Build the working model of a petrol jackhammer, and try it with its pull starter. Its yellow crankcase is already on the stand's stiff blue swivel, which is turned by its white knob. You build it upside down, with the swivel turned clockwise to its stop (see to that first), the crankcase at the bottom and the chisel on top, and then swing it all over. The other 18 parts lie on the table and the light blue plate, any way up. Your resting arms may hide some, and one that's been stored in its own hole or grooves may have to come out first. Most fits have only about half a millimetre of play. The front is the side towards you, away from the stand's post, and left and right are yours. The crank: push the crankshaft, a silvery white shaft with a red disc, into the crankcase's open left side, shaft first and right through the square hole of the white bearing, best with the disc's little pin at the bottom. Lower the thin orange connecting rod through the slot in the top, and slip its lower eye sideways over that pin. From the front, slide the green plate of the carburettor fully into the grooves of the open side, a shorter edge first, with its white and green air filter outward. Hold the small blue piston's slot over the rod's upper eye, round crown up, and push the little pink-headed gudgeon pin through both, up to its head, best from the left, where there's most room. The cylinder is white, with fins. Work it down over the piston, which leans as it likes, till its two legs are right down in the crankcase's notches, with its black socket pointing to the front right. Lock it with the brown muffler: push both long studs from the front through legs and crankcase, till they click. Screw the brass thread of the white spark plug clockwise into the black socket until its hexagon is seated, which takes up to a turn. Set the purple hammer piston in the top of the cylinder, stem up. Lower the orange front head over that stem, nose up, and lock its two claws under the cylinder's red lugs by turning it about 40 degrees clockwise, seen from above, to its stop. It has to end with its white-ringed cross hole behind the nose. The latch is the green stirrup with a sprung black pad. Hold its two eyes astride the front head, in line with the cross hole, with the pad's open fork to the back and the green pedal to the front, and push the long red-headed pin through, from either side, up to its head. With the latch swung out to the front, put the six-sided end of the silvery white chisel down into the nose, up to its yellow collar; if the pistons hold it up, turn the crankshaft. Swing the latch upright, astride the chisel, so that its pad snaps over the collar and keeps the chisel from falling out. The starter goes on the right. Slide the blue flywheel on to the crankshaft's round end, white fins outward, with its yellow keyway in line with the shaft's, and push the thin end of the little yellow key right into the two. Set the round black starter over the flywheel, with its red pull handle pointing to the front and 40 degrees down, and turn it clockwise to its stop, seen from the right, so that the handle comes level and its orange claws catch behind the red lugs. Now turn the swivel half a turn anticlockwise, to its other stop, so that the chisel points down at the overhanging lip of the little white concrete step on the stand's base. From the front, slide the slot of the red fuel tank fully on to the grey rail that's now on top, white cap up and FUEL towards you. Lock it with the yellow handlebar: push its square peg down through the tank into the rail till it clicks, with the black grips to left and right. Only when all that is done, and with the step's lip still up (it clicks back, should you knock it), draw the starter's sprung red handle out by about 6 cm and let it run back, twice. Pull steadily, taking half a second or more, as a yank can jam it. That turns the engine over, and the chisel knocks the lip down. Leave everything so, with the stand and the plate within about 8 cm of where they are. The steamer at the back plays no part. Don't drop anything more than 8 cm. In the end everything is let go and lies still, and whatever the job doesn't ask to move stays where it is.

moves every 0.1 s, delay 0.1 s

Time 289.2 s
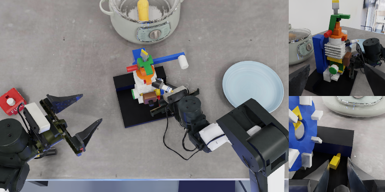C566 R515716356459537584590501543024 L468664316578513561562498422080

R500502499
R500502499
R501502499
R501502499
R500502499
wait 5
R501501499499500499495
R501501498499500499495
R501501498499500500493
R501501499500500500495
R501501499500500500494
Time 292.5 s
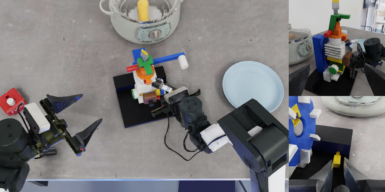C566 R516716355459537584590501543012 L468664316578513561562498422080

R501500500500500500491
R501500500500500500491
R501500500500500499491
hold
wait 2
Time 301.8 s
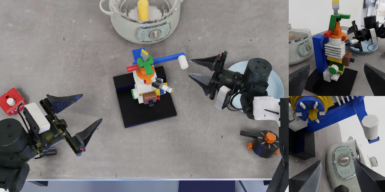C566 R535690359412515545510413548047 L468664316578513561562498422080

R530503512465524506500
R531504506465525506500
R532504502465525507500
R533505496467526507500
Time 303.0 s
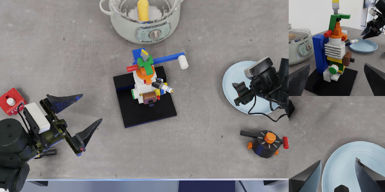C566 R574692344471578556589501545047 L468664316578513561562498422080

R529497446474532501500
R525495442476531499500
R523494440477530498500
R520493438479529497500
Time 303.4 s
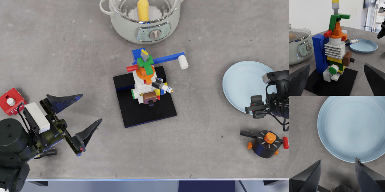C566 R583691326489591540599507511047 L468664316578513561562498422080

R519492438480528496500
R514506455485521497500
R509520473490514497500
R504517489496506498500
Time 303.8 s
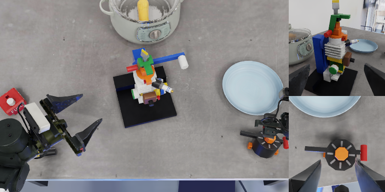C566 R589693305503598518598501478047 L468664316578513561562498422080

R503504499
R502498504
R501498503
R501498503
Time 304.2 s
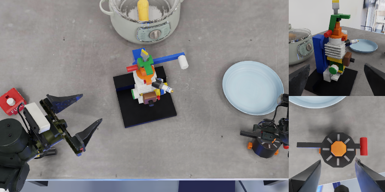C566 R589695304504599516597500476047 L468664316578513561562498422080

R501498502
R501498502
R500498502
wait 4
R501509502
R502516503
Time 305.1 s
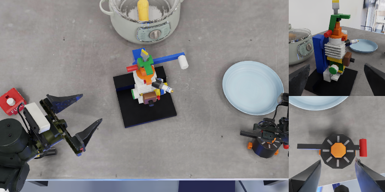C566 R590695305505598518597500476047 L468664316578513561562498422080

R502518503500501500500
R501511502
R501509502
R501509501
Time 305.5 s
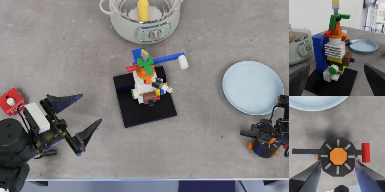C566 R590700306505598518597500476047 L468664316578513561562498422080

R501510500
R501509500
R501507500
R501507501
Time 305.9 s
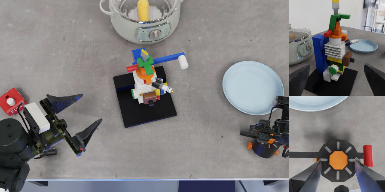C566 R590703307505598518597500476047 L468664316578513561562498422080

R501508501
R500507500
R500504499
R500502499
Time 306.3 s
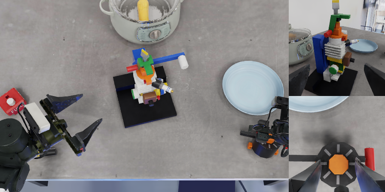C566 R590705307505598518597500475047 L468664316578513561562498422080

R500502498500500500460
R500502498500500500460
R500501498499500500465
R500501499499500501474
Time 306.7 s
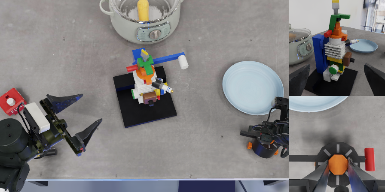C566 R590705307505598518597500475026 L468664316578513561562498422080

R500501499500500501474
R500500499500500500474
hold
hold
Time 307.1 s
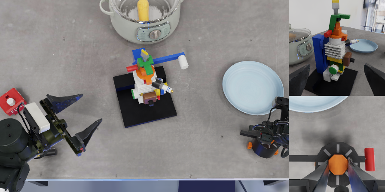C566 R590705307505598518597500475026 L468664316578513561562498422080

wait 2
R496486503500501502490
R493471507501502505490
R478473525503507516490
R463484539505511526490
R451494545503513534490
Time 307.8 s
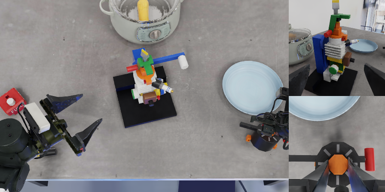C566 R586698312495598519595510470026 L468664316578513561562498422080

R450493547502515535490
R449491549500515536490
R449490548498514537490
R448490547495512538490
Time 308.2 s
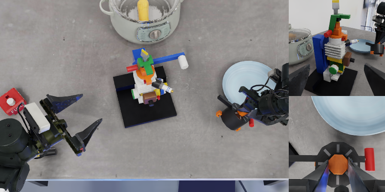C566 R568698328459589520575546453026 L468664316578513561562498422080

R447489546494510538490
R445489543491507538490
R444489540490505538490
R444490530488502535490
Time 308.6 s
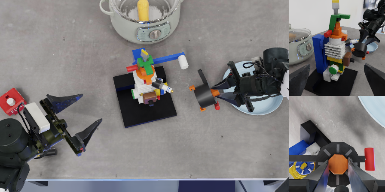C566 R549698343427566518543565438026 L468664316578513561562498422080

R444490522487500533490
R456489511492499522490
R468489503497499512490
R484490501500499505490
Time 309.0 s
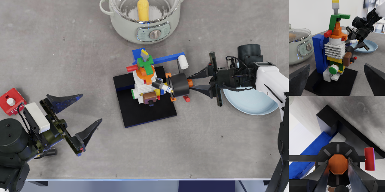C566 R531698349410543512521565427026 L468664316578513561562498422080

R493491500501499504490
R498492501502499503490
R498492501502499503490
R499493501502499503490
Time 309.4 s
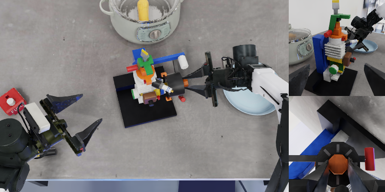C566 R529698349410542512520564426026 L468664316578513561562498422080

R499493501502499503490
R499494501502499502490
R499496500
R499497500
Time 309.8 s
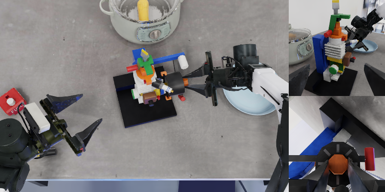C566 R529696349409541512520566427026 L468664316578513561562498422080

R499498500
hold
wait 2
R497500499500500501490
R495499498
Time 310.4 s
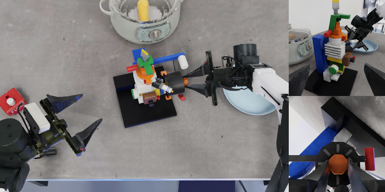C566 R529696350409540512519566428026 L468664316578513561562498422080

R492500497
R492500497
R492501498
R493502498
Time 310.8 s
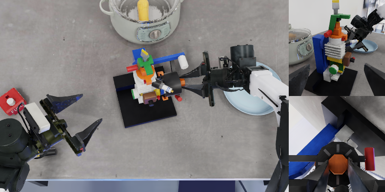C566 R526695349409539512519567428026 L468664316578513561562498422080

R494502499
R497503500
R499502500
R501502500
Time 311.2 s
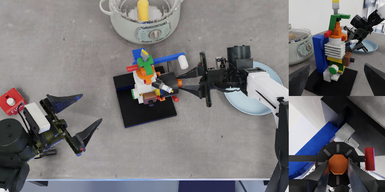C566 R524695348408538512519567428026 L468664316578513561562498422080

R501502500
R501502500
R501503500
R501502501
R500502501
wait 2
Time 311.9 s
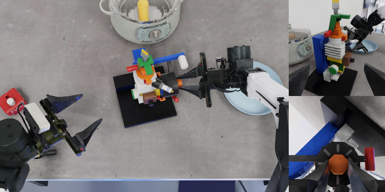C566 R524695348409539512519566428026 L468664316578513561562498422080

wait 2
R499500500
R498500499499500501490
R498500499
R497500499
R496500499
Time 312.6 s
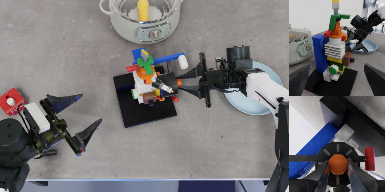C566 R524695348409539512519566427026 L468664316578513561562498422080

R495500498
R494500498
R493500498
R494499499
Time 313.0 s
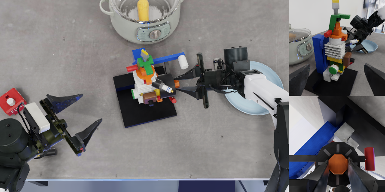C566 R522696347409539512518566427026 L468664316578513561562498422080

R496499499
R497499499
R497499499
R497499499
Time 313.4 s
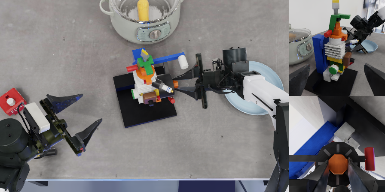C566 R521696347409539512518566427026 L468664316578513561562498422080

R498499499
R497499499
R497499499
R498499500
R500500500
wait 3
R499499499494500499490
R498499499488499499490
R496498497485499498490
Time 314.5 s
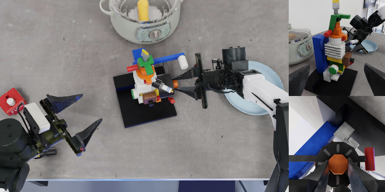C566 R521696347409541510519561423026 L468664316578513561562498422080

R496498497485498499490
R496498497484498499490
R496497497484498499490
R497497497485499498490
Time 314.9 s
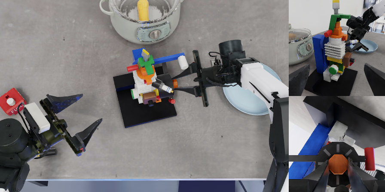C566 R521696347411545502521546414026 L468664316578513561562498422080

R497497497485499498490
R496497497484499498490
R496497497484499498490
R497497497484500499490
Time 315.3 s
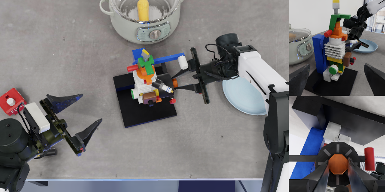C566 R521696347413549493523529407026 L468664316578513561562498422080

R496497497484500499490
R496497498483500499490
R496497498483500499490
R496497498483500499490
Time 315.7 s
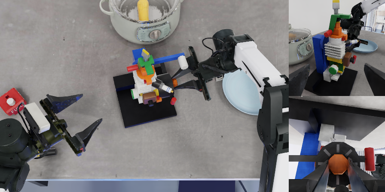C566 R521696347416552484524510403026 L468664316578513561562498422080

R496496498484500499490
R496496498489500500490
R496496498494501502490
R496496498496501503490
